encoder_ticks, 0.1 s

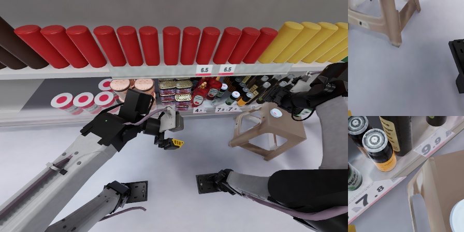R joints -42 87 86 -47 -2 0, 312 -498 231, 53 -41 -74, -64 -77 -4, 69. L joints -29 74 62 -39 57 45, 198 -37 222, -10 -90 -43, -99 10 2, 70. Camera 77 11 572, 48 -8 -87, -9 -100 4
1574,3035,3023,1510,2022,2047,69,1717,2886,2751,1602,2694,2558,70

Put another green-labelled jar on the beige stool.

1637,2959,2816,1721,2017,2061,70,1717,2886,2751,1602,2694,2558,70
